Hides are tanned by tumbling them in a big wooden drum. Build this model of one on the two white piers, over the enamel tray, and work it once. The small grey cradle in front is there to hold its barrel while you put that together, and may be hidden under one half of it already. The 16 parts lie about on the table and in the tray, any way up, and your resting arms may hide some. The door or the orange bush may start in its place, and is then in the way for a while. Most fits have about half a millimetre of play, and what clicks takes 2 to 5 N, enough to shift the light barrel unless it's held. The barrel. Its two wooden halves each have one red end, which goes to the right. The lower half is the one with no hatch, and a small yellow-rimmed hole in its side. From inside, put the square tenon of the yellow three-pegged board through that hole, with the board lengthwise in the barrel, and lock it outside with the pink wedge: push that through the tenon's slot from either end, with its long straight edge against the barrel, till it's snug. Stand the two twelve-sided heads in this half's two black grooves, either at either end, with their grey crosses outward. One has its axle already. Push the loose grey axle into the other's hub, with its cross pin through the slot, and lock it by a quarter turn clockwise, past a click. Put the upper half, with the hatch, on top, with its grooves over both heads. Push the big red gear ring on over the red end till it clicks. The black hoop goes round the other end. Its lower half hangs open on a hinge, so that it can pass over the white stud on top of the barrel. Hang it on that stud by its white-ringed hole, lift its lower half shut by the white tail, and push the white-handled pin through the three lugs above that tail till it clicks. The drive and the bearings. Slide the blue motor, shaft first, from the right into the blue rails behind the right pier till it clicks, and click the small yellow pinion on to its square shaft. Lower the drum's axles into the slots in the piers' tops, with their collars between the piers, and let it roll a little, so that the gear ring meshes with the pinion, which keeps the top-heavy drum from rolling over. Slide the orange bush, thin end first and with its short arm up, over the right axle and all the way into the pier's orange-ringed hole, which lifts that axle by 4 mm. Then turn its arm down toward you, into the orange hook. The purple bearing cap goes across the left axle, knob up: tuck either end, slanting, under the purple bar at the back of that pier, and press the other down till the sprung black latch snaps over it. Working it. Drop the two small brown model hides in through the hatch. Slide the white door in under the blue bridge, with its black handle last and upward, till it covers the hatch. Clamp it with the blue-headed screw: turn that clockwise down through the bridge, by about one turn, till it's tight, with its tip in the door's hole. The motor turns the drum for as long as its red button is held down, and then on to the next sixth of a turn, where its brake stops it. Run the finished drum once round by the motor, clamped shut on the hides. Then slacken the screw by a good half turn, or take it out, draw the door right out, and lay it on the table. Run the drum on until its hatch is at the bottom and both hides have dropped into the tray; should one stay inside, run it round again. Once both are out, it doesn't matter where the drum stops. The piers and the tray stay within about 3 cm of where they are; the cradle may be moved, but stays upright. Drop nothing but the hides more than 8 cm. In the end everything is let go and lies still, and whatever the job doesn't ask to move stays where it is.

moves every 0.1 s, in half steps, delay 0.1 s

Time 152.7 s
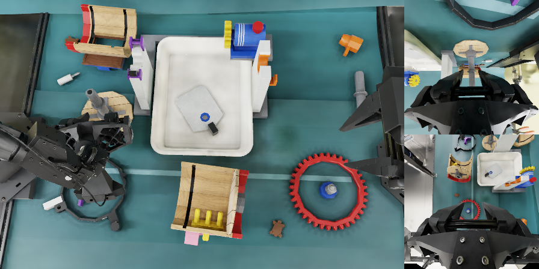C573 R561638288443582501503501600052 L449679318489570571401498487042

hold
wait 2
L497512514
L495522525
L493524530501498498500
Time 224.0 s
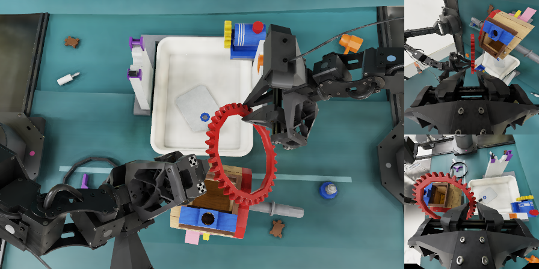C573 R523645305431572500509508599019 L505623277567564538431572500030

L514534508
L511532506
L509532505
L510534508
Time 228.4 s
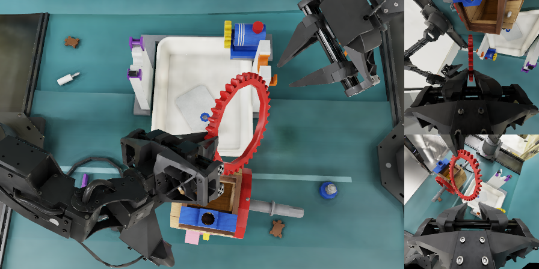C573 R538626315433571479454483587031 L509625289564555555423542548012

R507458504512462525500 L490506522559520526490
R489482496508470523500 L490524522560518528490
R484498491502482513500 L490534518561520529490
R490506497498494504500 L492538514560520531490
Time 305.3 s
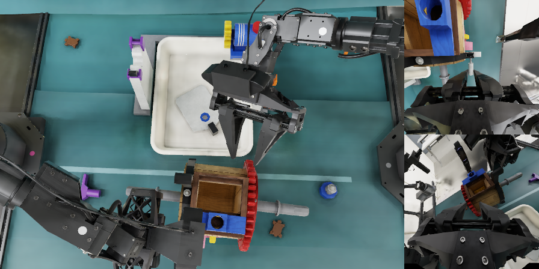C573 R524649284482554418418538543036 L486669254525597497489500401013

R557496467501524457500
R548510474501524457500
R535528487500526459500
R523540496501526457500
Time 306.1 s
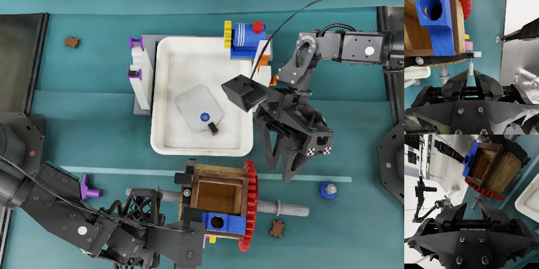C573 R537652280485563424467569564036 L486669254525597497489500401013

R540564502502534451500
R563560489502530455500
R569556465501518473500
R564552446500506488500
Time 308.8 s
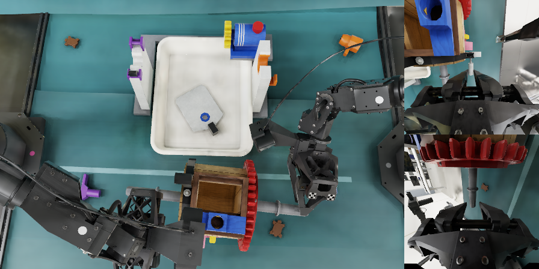C573 R550672268488568428503573569036 L486669254525597497489500401013

R496512486
R497510489
R498506495
hold
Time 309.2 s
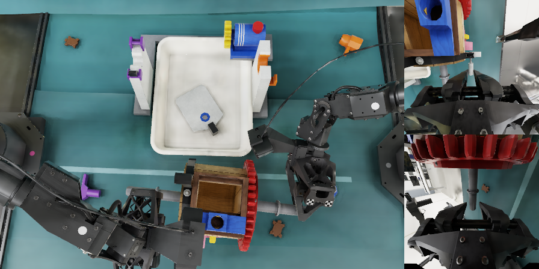C573 R550674266488568428502573569036 L486669254525597497489500401013

hold
hold
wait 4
R501500498500500500472
R500498500500500500472
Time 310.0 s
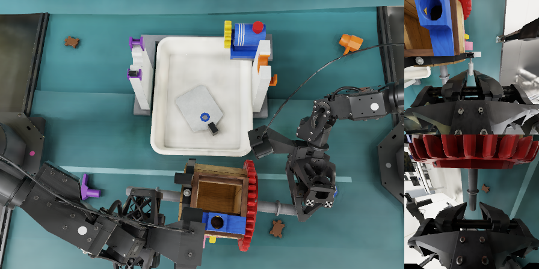C573 R550674265488568428503573568030 L486669254525597497489500401013

R500500500500500500484
R500500500500500500492
R500500500500500500492
R500498500500500500492
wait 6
L505500498
L511500497500498500490
L513500498
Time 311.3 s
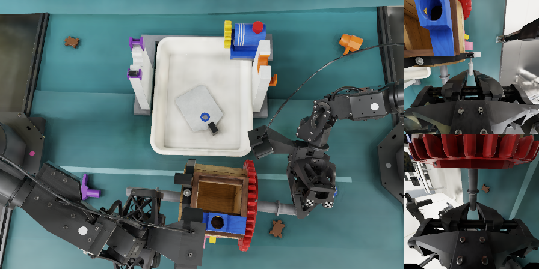C573 R550674265488568428503573568017 L486669254525597497489500401013

L514500499
L516500500502498501490
L514500499
L514500499
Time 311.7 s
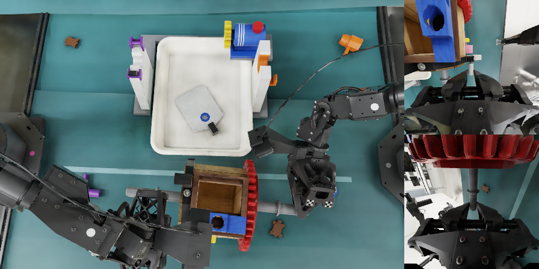C573 R550674265488568428503573568017 L488669254525597498490501401013

L516500500501498503490
L513500501
L509500500
L508500502
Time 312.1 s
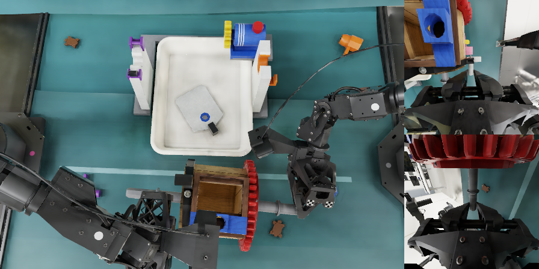C573 R550674265489568428503573569017 L490669253524597499491501400013

L508500502
L500500500
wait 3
L502500501500500500518
L500500500500500500518
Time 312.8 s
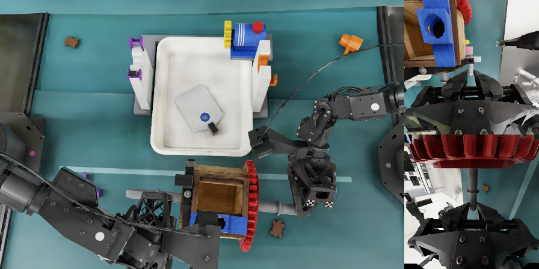C573 R550674265489568428503573568017 L490669253523597499491501400015

L499502502500500500514
hold
hold
hold
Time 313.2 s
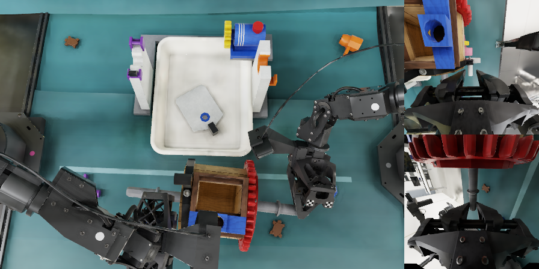C573 R550674265488568428503573568017 L490669253524597499491501400030

hold
L490474501
L486446501
L491400500
L499366493
L511368506496484498500
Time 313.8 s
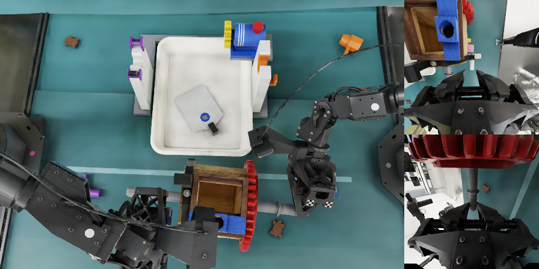C573 R550674265488568428503573568017 L488660254522598500492502400030

L519382520493468501500
L532420538490450501500
L538452551489440503500
L542476557490436506500
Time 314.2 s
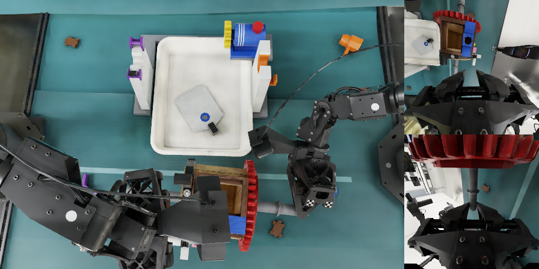C573 R550674265488568428503573568017 L492642258521598501513498401030

L540484556492436507500
L538484555491438504500
L537484557491438504500
L534484558491438504500
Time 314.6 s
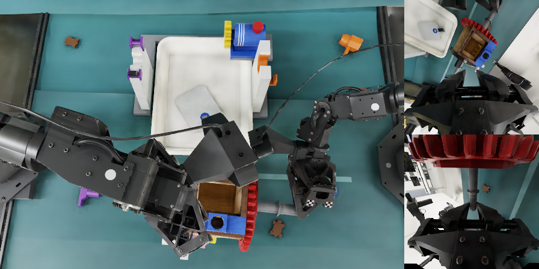C573 R550674265488568428503573568017 L498640269516599503551495414030

L532488561493436505500
L529490564494436503500
L529492564494436503500
L526496565494436503500
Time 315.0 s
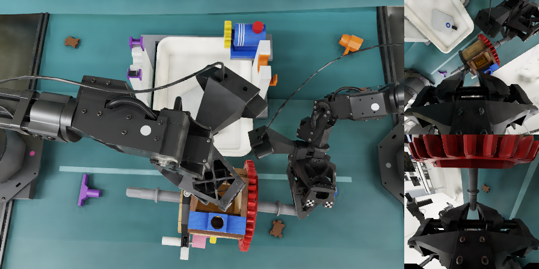C573 R550674265488568428503573568017 L504638280511599505581494442030

L525500566494436503500
L521504569494436503500
L520504568494436503500
L516504570495436504500
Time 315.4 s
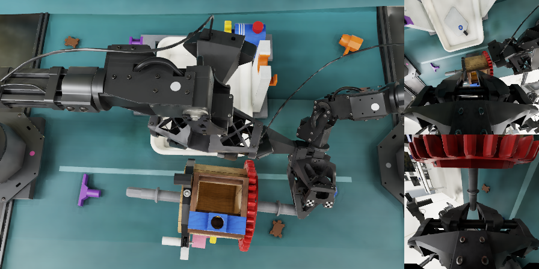C573 R550674265488568428503573568017 L508639292506600505598495480030

L514504570495438504500
L510506569495438504500
L509506571496436503500
L511530568498440504500
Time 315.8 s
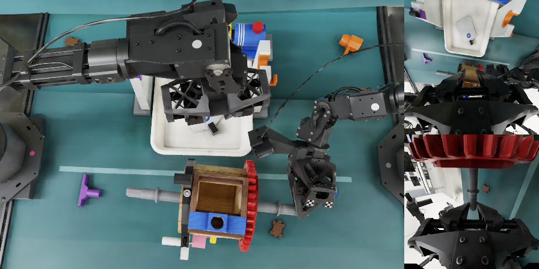C573 R550674265488568428503573568017 L510641305502600504598498520030

L514556562498446504500
L515594538499468502500
L512624516499486502500
L501642498
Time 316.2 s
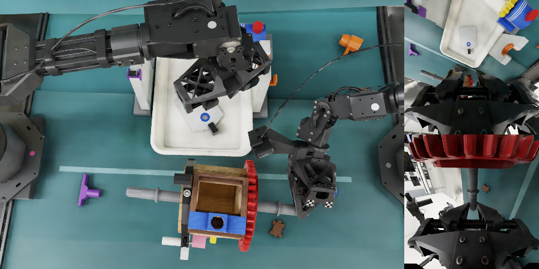C573 R550674265488568428503573568017 L513653315500600503588499547030

L490646492
L486638492
L485628494
L487580495
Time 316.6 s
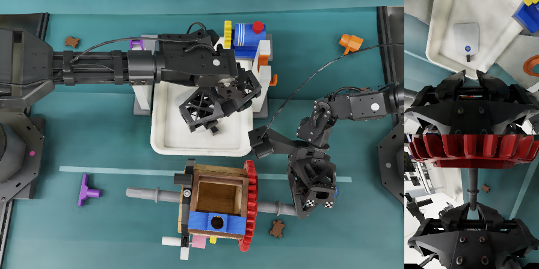C573 R550674265488568428503573568017 L513677315500600503588499548030

L490538497
L493510496
L493504496
L493504496
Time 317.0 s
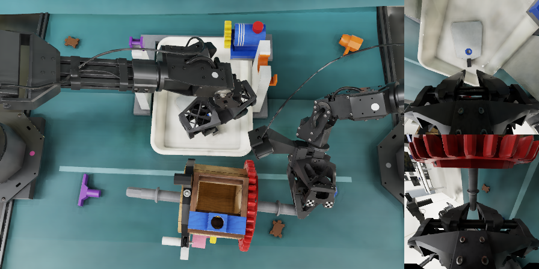C573 R550674265488568428503573568017 L512684315500600503588499548030

L495502497
L496500495
hold
hold
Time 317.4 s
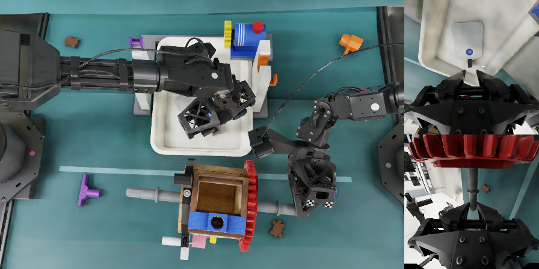C573 R550674265488568428503573568017 L511685315499600503588499548030

hold
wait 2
L500516500499500497500
L499530502
L499536502499496497500
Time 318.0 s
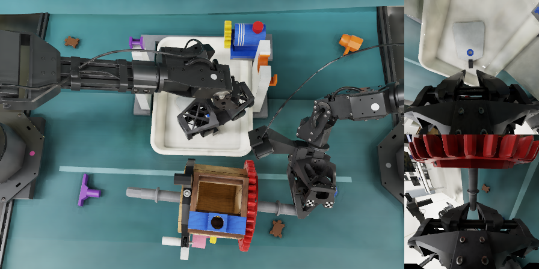C573 R550674265488568428503573568017 L511686315499600503588499548030

L497536501
L499528502
L498524504
L499524502
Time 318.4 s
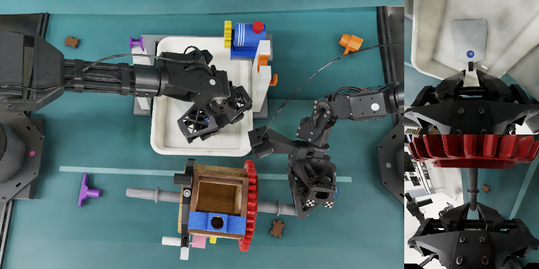C573 R550674265488568428503573568017 L511690314500600503587498549030

L498524504
L498524504
L498524504
L498522504
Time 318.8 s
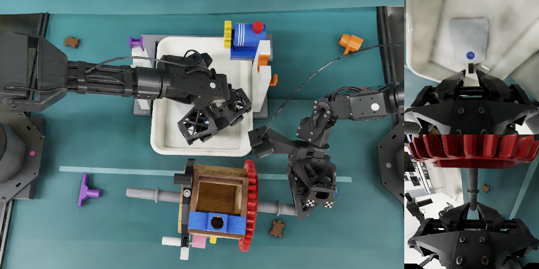C573 R550674265488568428503573568017 L511693314500600503587498549030

L499516506
L498508504
L498506504
L497506505
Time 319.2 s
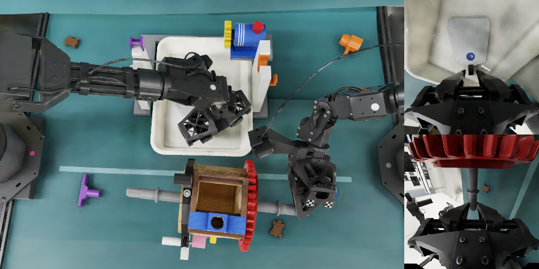C573 R550674265488568428503573568017 L511695314500600503587498549030

L498506504
L500506504
L500504504
hold
L502500501501500498476
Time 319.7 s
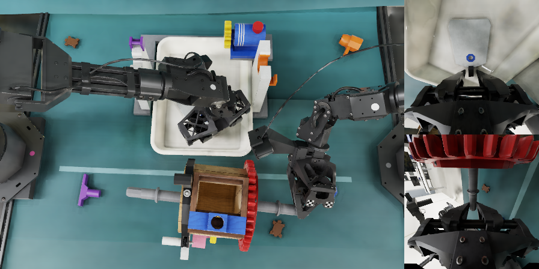C573 R550674265488568428503573568017 L510696315500600502587499550030

L500500500501500498476
L498500499500500500487
L500498500500500500493
L500498500500500500493
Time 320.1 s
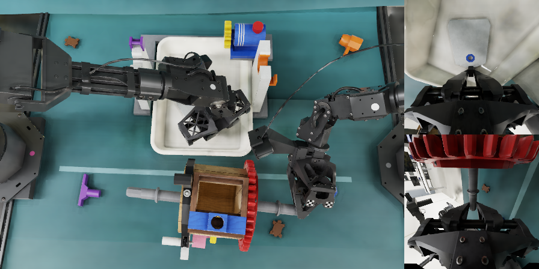C573 R550674265488568428503573568017 L511696315500600503587499550014

L500498500500500500493
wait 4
L500470500
L502442501
L511394501
L526356503501500494490
L524336502502500492490
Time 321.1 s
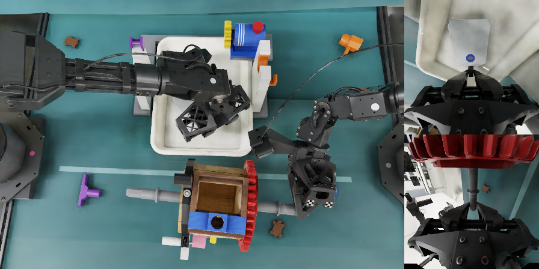C573 R550674265488568428503573568017 L510687315497600502586501550014

L516332500501500494490
L497334494501502494490
L479338488499502493490
L437374474499504493490
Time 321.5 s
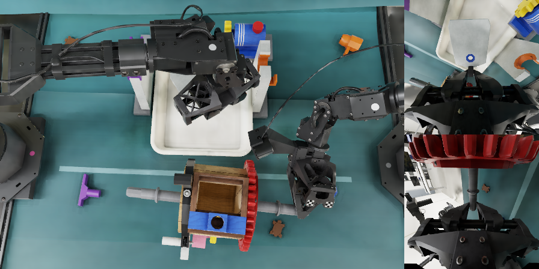C573 R550674265488568428503573568017 L510662315497600502586501551014

L401408464499504493490
L373444457498504495490
L364468452497506496490
L362492456
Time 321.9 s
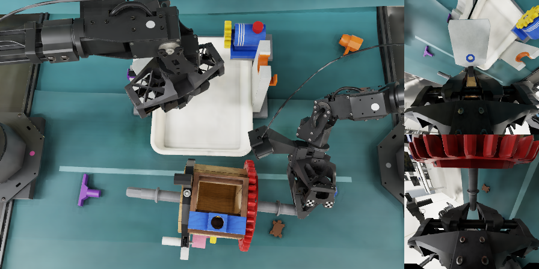C573 R550674265488568428503573568017 L491646311500600502587499550014

L360506459496504498490
L363522463
L364534466
L399572472497504501490
